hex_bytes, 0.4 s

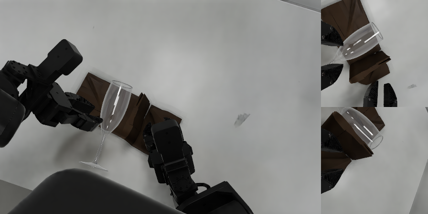R -3 876 114, -20 74 64, 95 0 30, 30. L -156 853 136, 49 87 -7, 53 -36 -77, 34. Camera 966, 0 98 18, 100 0 0

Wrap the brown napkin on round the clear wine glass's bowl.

800800800800800800B7167A88A8467C292A4ABA20
